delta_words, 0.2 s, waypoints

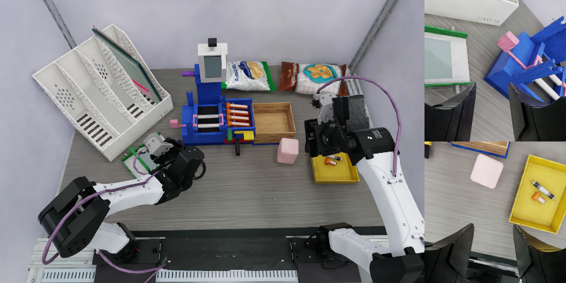R 284 739 397, -13 81 57, 97 0 23, 49. L -141 839 457, -33 31 89, 71 -54 45, 39. Camera 964, -2 87 49, 100 2 0

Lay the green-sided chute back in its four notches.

R right 5 down 12 away 8 tipnear 2 cw 5 open 1 L left 96 down 12 near 35 tipnear 10 ccw 7 tipleft 20 open 2
